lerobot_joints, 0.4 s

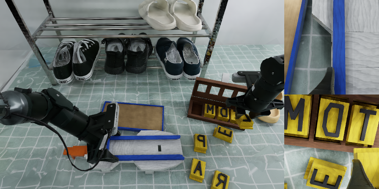R joints 7 96 -61 -8 49 20, 337 -291 80, 16 -13 -98, -15 -98 10, 35. L joints -11 92 -43 -53 48 113, 245 113 58, 0 -55 -83, -100 0 0, 74. Camera 2 35 527, 69 0 -72, -1 -100 0
{"right_j1.pos": 7.2, "right_j2.pos": 96.1, "right_j3.pos": -61.1, "right_j4.pos": -8.3, "right_j5.pos": 49.1, "right_j6.pos": 19.7, "right_grip.pos": 37, "left_j1.pos": -10.9, "left_j2.pos": 92.1, "left_j3.pos": -42.6, "left_j4.pos": -53.4, "left_j5.pos": 47.8, "left_j6.pos": 112.6, "left_grip.pos": 78}

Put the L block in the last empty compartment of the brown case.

{"right_j1.pos": 17.0, "right_j2.pos": 102.0, "right_j3.pos": -69.0, "right_j4.pos": -16.8, "right_j5.pos": 48.5, "right_j6.pos": 38.9, "right_grip.pos": 0, "left_j1.pos": -10.8, "left_j2.pos": 92.3, "left_j3.pos": -42.6, "left_j4.pos": -53.1, "left_j5.pos": 47.5, "left_j6.pos": 112.3, "left_grip.pos": 53}
